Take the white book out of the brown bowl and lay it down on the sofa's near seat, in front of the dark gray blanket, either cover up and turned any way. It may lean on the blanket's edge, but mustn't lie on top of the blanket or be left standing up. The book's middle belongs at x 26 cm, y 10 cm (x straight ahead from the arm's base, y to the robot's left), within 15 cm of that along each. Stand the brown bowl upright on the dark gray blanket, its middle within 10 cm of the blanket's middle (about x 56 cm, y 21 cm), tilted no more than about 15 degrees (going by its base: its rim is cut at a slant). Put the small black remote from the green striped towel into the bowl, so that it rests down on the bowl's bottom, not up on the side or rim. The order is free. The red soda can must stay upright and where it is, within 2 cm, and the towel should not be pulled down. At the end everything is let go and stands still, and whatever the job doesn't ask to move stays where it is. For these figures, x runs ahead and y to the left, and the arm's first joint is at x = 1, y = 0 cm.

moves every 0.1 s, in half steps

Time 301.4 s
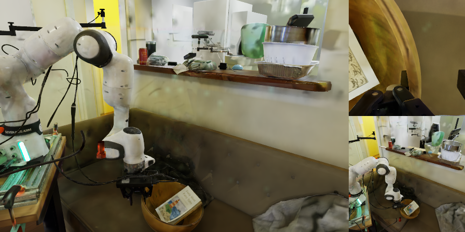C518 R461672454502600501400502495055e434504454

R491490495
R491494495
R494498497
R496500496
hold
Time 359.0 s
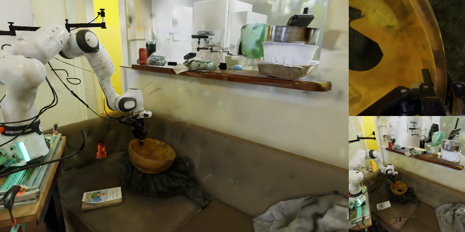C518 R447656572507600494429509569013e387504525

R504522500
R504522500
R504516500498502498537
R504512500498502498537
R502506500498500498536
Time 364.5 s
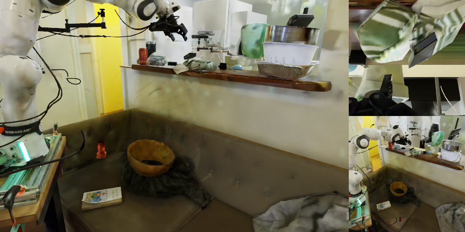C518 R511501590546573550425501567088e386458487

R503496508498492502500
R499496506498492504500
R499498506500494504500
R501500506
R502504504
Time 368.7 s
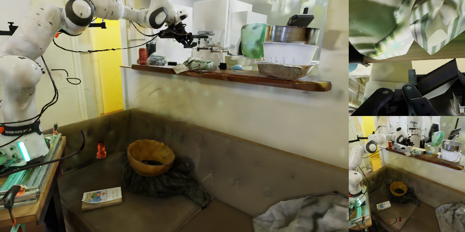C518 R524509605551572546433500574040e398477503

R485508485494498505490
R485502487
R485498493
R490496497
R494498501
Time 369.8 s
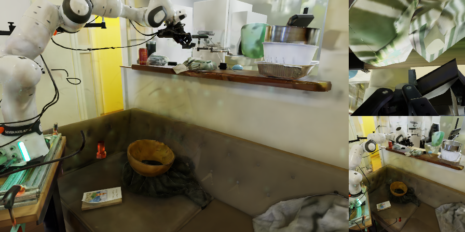C518 R521509603549575545432500573040e396475501

R504500502
R504500502
R504500502
R484504479498500500490
R464508457496500502490
R444510437494498505490
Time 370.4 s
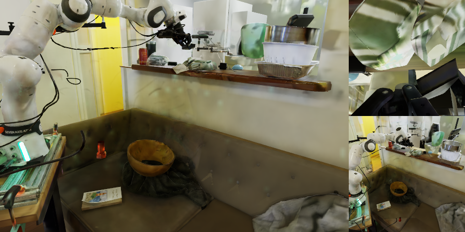C518 R520511601548576544432501573040e395473500

R446502443496498504490
R435502434497498506490
R431504426497498506490
R424510419495498507490
R435510434
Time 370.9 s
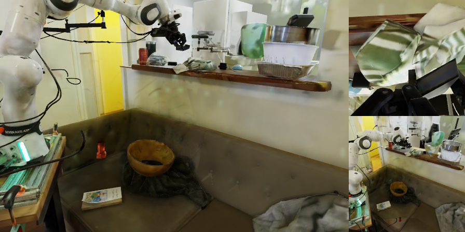C518 R511511591544579542430501572040e388462493

R433514432496498504490
R433520430496498504490
R431526424494498505490
R431536424495498507490
R429544424495498507490
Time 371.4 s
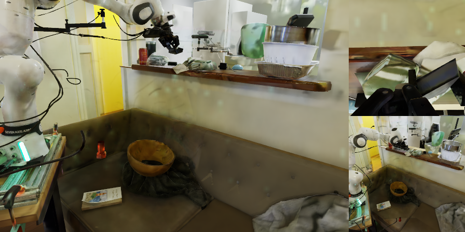C518 R500516580540583538429502570040e381454483

R435546434497498506490
R442556439497498506490
R447564445497498506490
R453566450497498506490
R460574456496498504490
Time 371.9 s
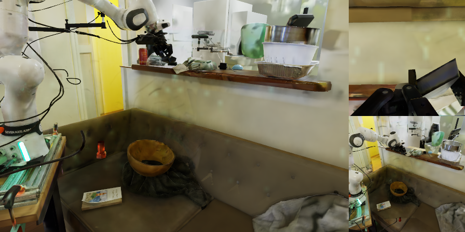C518 R491528570534587535427501568040e377451477

R466578461496498504490
R469582465496498504490
R477558474
R480560478498500502490
R480564480500500502490
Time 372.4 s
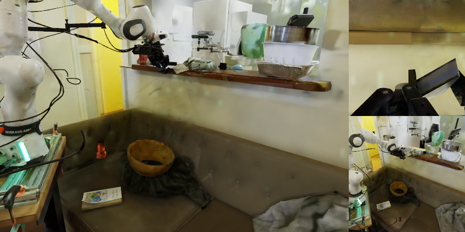C518 R486542564530590530426502567040e377450476

R478576480498500504490
R485562485
R487568487500500504490
R489574487500500504490
R486584483500500504490
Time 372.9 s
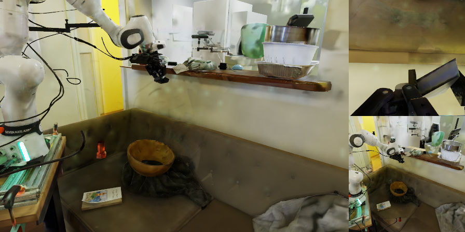C518 R481555561526593527424502565040e377451478

R493568487
R495572484500502504490
R494574482498502504490
R492584479498502504490
R497566484
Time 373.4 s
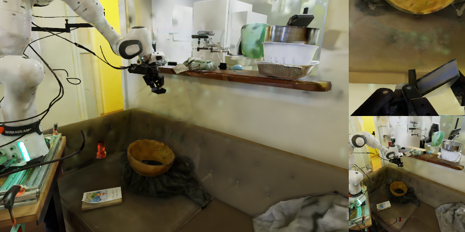C518 R477570557522594524422502563040e379453482

R496572482500504502490
R494576482498504504490
R492584479498502504490e530522523
R498568482e528518517
R498572480498504502490
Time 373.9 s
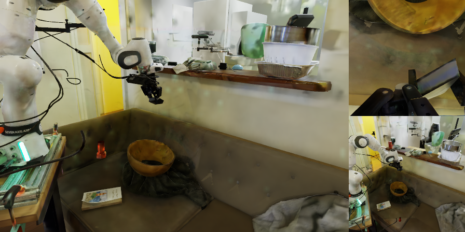C518 R473583554518596521421501562040e383456486

R496576478498504502490
R492586479498502504490
R497568484
R500574484500504502490
R502578484500504500490
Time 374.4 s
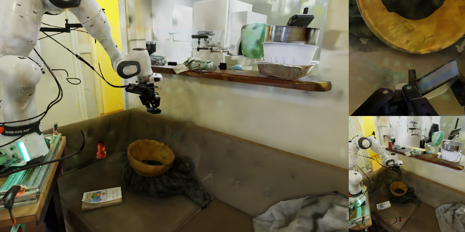C518 R470597551514597518420500560040e387460490

R500588482498504500490
R504570484
R507576485
R509580489500506500490
R509590489
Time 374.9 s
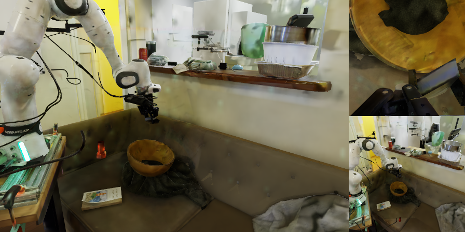C518 R467611548512598516420500559040e392466495

R513572491
R518578494502504498490
R520582498
R522594500502506498490
R524576498502506498490
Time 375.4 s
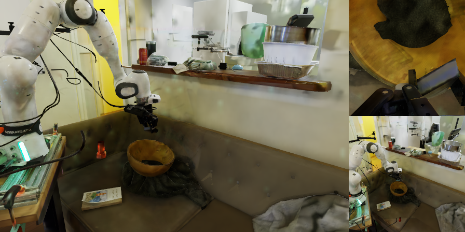C518 R465625547510598515419500559040e399474499

R526582500502506498490
R526586502502506496490
R526596504504506496490
R526580502504508496490e545568514
R526586500502508496490
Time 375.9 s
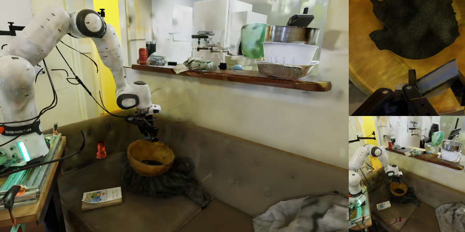C518 R466639547510598515419499559040e406485502

R528590499502506496490
R526598502502506496490
R526582502502506496490
R526588500501506494490
R528588499501504494490
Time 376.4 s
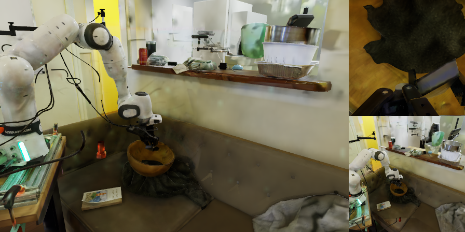C518 R466653547509598515420499559040e411496504

R526586500501504494490
R526580498502504496490
R526570498501504494490e528572499
R526560498503504494490
R524550498503506494490
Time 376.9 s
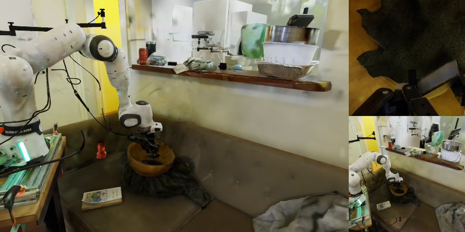C518 R467665547510598515419499558040e415507505

R522542496502508496490
R520530498502508496490
R518526500502508496490
R518526498502508496490
R516528497502508496490
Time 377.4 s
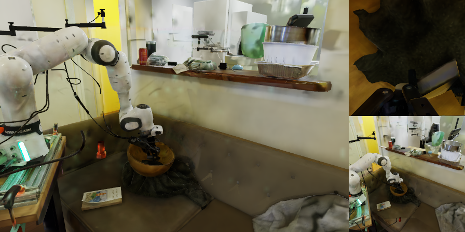C518 R467669548510598515418499558040e417511504

R516530495502508496490
R516528495502508496490
R518524494500508496528
R518518494500508496528
R518514494500508496528
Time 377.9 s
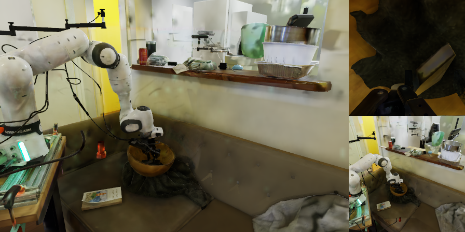C518 R468671548510598516419499558052e417513505

R515512493500508496521
R513512491500508496511
R511514489500508496500
R511514489500506496500
R509510491
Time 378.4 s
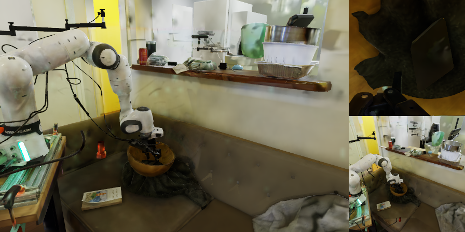C518 R469672548511598516420500560069e417514505

R507506493
R504502498
hold
hold
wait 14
R496450498500500500505
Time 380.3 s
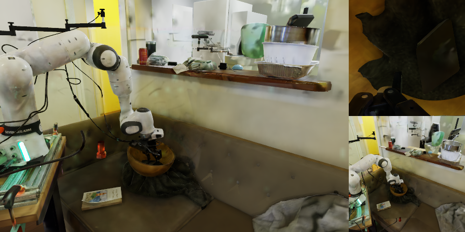C518 R470673547512598516421500561069e417514504

R492402499500500500505
R490358497500500502509
R483330494
R475318486498502504508
R466318479497502506500
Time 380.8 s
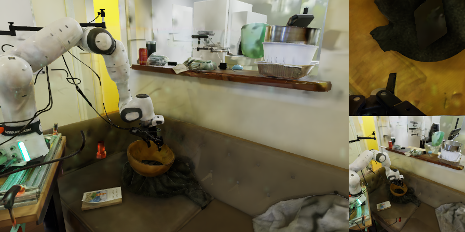C518 R472650550515597518420501560080e413497502

R461322474495504507509
R461324474495504507505
R464374475495504507505
R466422479497504508500
R472468479497504508500
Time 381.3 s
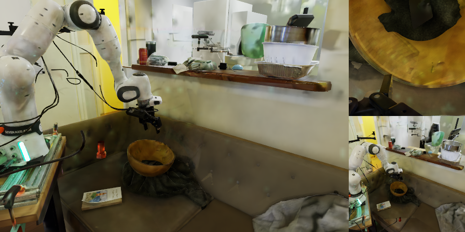C518 R469625548514597517420502560087e402476498

R480494480497504506500
R487502485497504506500
R489500491
R494498497
R496494500
